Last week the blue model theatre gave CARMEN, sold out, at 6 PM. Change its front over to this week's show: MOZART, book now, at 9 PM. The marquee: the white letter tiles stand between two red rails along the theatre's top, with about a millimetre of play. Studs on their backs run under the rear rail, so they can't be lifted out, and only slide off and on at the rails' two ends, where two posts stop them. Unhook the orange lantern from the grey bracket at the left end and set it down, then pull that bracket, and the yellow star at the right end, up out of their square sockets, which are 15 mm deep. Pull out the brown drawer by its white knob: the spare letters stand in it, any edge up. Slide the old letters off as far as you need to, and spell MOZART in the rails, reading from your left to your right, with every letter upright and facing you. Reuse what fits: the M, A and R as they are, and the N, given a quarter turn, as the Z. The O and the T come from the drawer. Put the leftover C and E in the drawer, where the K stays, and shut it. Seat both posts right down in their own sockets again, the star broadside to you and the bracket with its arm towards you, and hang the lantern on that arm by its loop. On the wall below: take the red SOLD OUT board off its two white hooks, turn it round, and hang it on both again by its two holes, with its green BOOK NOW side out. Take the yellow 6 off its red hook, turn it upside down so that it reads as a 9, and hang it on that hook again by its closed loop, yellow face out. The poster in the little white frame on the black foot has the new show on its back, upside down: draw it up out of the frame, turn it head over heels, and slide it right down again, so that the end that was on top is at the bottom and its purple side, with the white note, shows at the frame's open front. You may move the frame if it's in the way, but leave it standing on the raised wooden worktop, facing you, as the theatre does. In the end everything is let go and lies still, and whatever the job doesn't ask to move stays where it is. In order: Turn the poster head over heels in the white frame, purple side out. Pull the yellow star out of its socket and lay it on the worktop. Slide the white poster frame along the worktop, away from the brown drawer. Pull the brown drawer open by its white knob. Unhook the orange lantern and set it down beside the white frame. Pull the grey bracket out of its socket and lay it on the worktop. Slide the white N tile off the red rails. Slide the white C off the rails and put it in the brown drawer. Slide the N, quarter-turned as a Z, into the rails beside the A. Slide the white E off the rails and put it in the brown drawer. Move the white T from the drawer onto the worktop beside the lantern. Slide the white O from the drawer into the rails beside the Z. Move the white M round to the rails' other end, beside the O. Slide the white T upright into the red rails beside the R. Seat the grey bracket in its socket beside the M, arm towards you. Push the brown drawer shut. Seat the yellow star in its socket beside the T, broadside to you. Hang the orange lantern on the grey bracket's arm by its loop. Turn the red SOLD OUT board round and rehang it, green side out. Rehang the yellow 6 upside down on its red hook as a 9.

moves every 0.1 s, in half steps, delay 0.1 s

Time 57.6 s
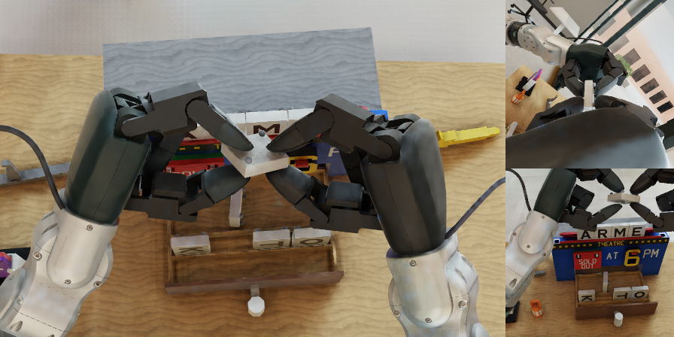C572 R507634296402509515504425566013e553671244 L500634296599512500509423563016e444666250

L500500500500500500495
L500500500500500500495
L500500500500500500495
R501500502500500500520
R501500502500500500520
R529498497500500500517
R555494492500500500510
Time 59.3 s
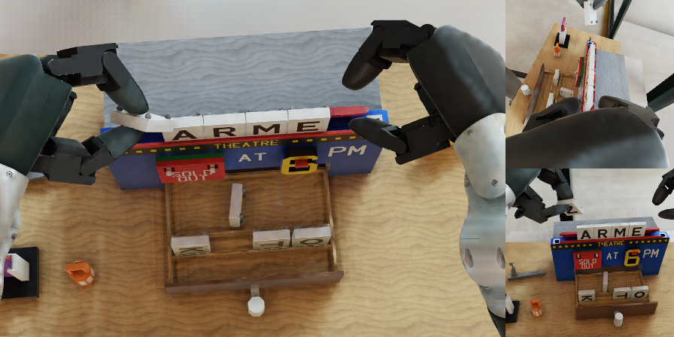C572 R523648312418557503488477597024e560649253 L479642306580559513518457588009e433650250

R486542503471510481500 L417560519449454550495
R473536497482506488500 L431562516450454549495
R471530496492502495500 L463560510460462541495
R473522497499502498500 L486554508469470531495
R485510501 L506544504485482517495
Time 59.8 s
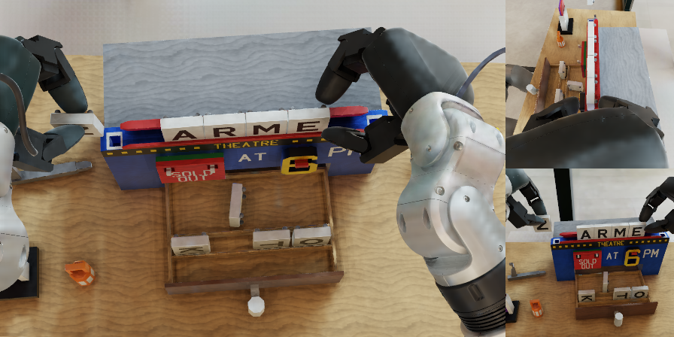C572 R519659314427568493492502600024e553646257 L465653310549587506500494600009e435638253

R494502500 L510532505496490506495
R501494502 L506516504503494501495
R501492502 L501502504
R503492503 L495494504
R503494503 L493494505
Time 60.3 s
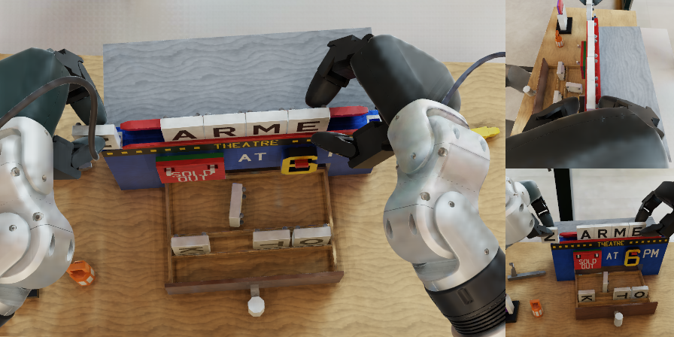C572 R517661313427568494493501600024e552647258 L468660310543590502494501600009e439640256

R501494502 L493494505
R501494502 L493494505
R500496500 L495496504
R500496500 L496498501
hold
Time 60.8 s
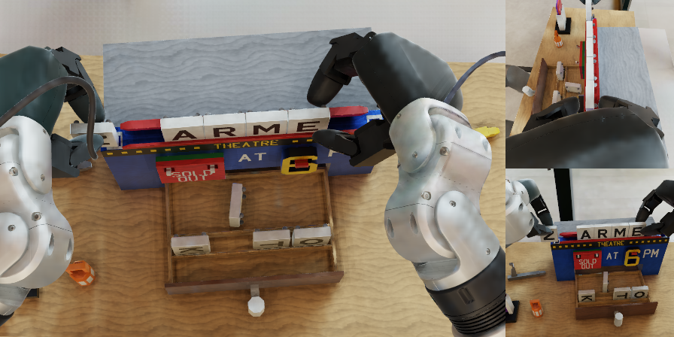C572 R517661314427568495493500600024e552647258 L467659310543590503493500600009e439640256

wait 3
L500504500
L503506501
L510506503
L518502502
L517502500
L517498500
